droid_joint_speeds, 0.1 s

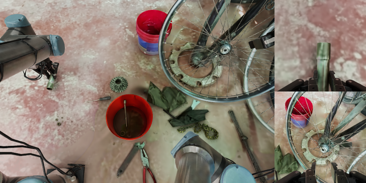R joints 45 -126 110 -95 -71 118, 379 -375 428, 47 0 -88, 31 -93 17, 34. L joints 89 -65 104 -116 -90 -1, 527 430 34, -22 0 -98, 0 100 0, 26. Camera 78 5 765, 42 -4 -91, -5 -100 2

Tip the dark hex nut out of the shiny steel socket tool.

[0.00, 0.00, 0.00, 0.00, 0.00, 0.00, 0.61, -0.01, -0.08, -0.08, 0.16, 0.00, -0.01, 1.00]
